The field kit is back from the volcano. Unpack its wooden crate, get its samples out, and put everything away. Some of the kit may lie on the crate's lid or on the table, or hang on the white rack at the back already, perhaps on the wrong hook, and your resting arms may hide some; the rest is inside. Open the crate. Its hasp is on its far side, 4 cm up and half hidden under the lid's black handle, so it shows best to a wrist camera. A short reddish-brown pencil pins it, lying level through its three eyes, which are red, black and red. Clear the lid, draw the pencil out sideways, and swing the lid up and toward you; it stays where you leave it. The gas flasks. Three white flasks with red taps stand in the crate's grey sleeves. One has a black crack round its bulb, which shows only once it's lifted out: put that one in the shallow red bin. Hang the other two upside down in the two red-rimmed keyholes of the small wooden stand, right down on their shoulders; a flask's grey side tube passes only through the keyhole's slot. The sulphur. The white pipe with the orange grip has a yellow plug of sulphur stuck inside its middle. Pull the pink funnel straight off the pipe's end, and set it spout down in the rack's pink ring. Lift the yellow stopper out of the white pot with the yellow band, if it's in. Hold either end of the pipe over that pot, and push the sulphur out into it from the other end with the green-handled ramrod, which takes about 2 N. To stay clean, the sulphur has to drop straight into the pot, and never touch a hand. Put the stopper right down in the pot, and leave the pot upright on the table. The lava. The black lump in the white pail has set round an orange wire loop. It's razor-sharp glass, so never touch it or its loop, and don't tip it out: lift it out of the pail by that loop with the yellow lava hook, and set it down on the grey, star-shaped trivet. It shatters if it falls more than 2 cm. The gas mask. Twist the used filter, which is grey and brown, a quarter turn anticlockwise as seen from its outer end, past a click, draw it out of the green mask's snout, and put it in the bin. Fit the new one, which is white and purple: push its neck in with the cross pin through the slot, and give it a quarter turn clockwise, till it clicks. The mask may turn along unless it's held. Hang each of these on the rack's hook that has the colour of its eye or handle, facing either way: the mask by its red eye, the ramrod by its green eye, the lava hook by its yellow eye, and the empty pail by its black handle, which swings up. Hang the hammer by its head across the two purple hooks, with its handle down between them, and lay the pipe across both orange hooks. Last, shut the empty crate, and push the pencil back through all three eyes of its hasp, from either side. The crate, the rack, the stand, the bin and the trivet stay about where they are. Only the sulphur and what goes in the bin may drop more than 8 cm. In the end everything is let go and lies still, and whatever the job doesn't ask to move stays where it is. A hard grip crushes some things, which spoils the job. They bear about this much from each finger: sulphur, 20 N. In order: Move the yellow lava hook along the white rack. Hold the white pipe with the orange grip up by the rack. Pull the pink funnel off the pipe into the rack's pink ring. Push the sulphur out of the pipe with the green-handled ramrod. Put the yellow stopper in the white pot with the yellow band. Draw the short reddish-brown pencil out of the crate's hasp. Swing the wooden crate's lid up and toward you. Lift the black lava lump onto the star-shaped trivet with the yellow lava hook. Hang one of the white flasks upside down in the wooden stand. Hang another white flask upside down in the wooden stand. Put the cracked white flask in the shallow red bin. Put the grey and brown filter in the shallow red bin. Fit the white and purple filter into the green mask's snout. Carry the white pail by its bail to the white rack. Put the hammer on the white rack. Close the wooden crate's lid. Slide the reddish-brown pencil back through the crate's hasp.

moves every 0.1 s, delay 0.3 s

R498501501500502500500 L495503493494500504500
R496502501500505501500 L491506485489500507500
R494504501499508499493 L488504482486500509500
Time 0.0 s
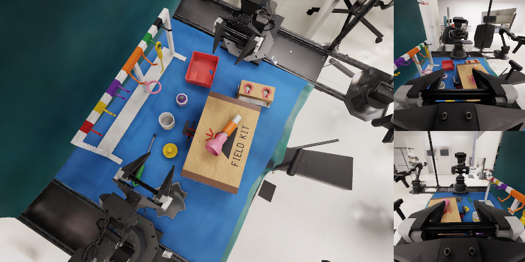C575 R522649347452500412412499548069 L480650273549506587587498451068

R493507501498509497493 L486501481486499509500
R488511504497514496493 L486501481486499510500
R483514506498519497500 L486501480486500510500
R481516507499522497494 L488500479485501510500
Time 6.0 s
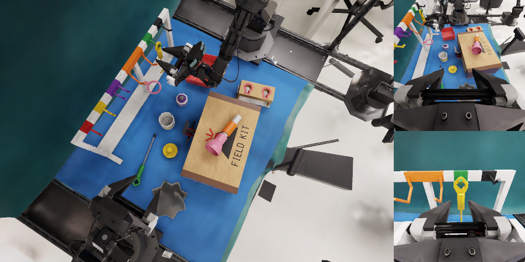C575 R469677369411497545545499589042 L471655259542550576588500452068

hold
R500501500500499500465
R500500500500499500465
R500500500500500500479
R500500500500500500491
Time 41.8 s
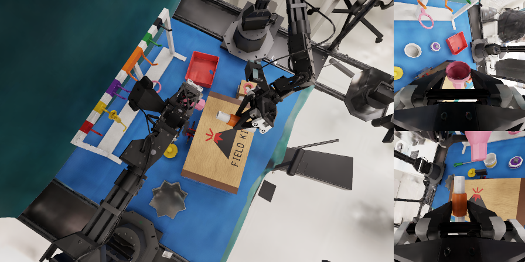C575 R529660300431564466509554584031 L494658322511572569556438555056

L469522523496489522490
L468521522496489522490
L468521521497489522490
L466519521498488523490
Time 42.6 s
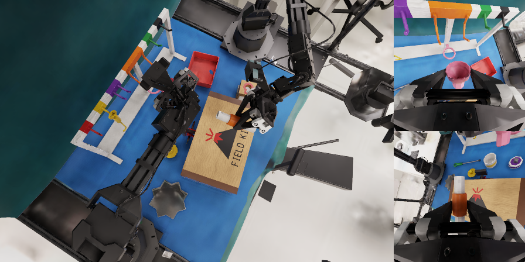C575 R529660300431564466509554584031 L480671336464572559566474571056

L469512516503488523490
L472511514504489522490
L473510514506490522490
L476510513507491523490
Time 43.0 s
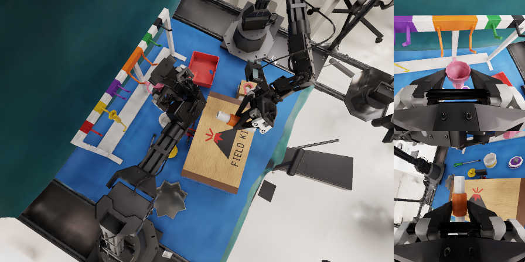C575 R529660300431564466509554584031 L470677343437557553560492579056

L478511512507491523490
L483505507505494516490
L487499503503496508490
L490496501502497503490
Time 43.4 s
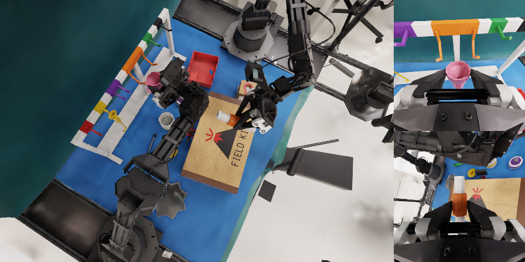C575 R529660300431564466509553584031 L465681347422538550554500584056

L490496500502498502490
L490497500501498502490
L490498499501498502490
L491499499
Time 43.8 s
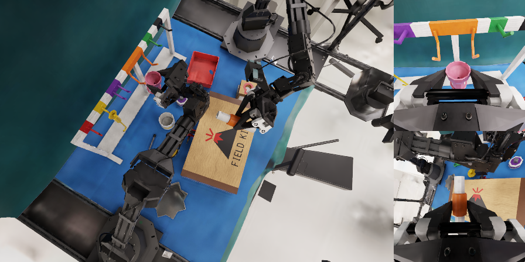C575 R529660300431564466509554584031 L463683349417527548551504586056

L495500498
L498500499
hold
hold
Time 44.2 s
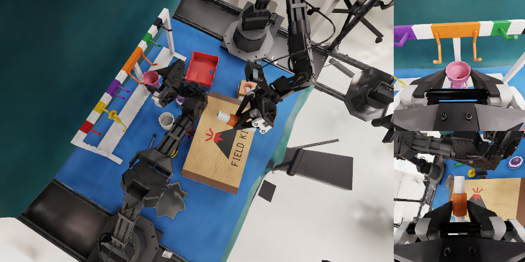C575 R529660300431564466509554584031 L461682349416525547550503587056

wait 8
L500502500
L500504500
L500506500
L501508500
L500510501
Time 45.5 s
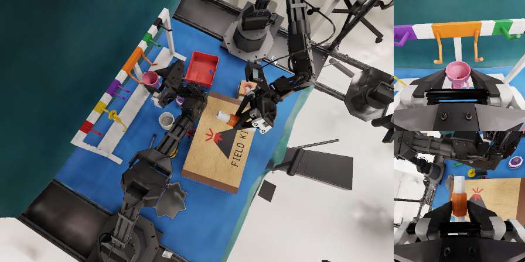C575 R529660300431564466509554584031 L461683349415525547549504587056

L500512501
L501512501
L500509501
L501508501
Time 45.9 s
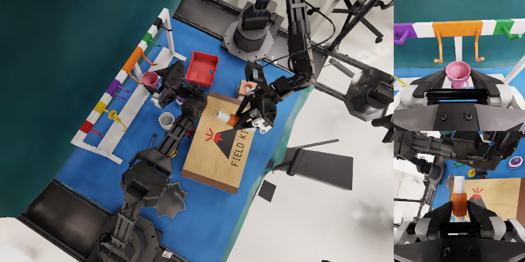C575 R529660300431564466509554584031 L460683349415525547549502587056

L500508501
L501512501
L500517502
L501518501
L501516501
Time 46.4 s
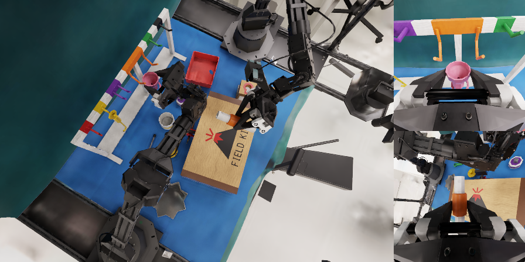C575 R529660300431564466509554584031 L460684349415525547549502587056

L500514501
L500513501
L500513501
L500512501
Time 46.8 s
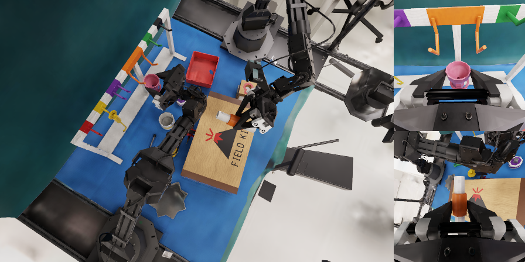C575 R529660300431564466509554584031 L461689349415525547549503587056

L499510501
L500507501
L500505501
L500504500
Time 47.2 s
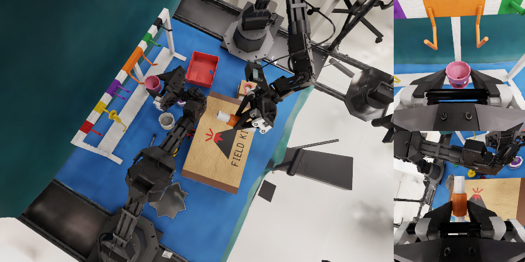C575 R529660300431564466509554584031 L461692349415525547549503587056

L499504500
L500503500
L499503500
L500502500
hold
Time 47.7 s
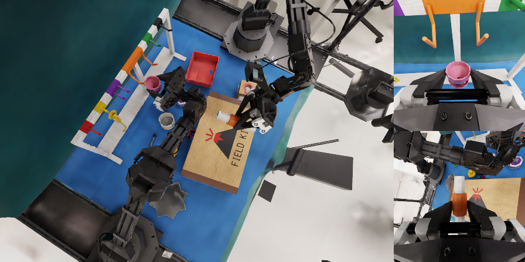C575 R529660300431564466509554584031 L461693349415525547550503587056

hold
hold
hold
L500500500500499500514
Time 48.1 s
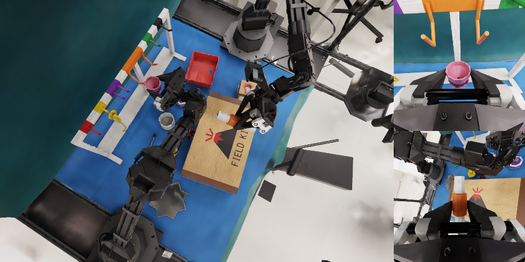C575 R529660300431564466509554584031 L461694349416525547550503587056

L500500500500499500512
L500499500500499499509
L501498501
L501498501
hold
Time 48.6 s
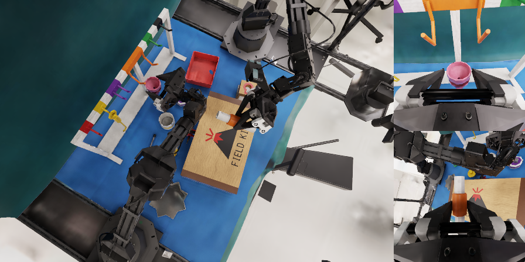C575 R529660300431564466509554584031 L461694349415525547549504587066

hold
hold
hold
hold
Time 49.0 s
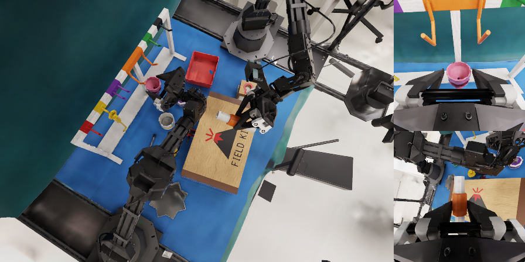C575 R529660300431564466509554584031 L461694349415525547549503587067

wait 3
R500497514503493502490 L511496494
R501495527506486504490 L523493487499501501500
R501491536507482505490 L533491483
R500491538507481506490 L542488480
R501493538508481506490 L526491474496508497500
R500494538508481506490 L508496469491513495500
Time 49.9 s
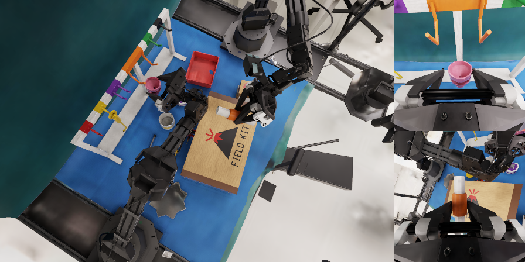C575 R530659306433564463499549587031 L463693347414525545547504588067

R501495538508481505490 L494498465488516494494
R501496538508482505490 L489502464486516494494
R491504530509483505490 L490504462486517494493
R481512522510484504490 L490505462486517494500
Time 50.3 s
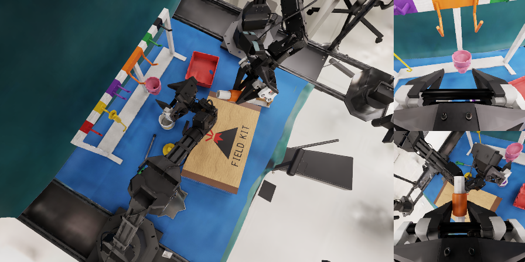C575 R530656320438563453473540588031 L470693338420531552557509582066

R464523505509489503490 L490506462486517494495
R455530492507493501490 L490507462486517494500
R450537483507495501490 L489508461485517493494
R449538481507495500490 L486509461485516494500
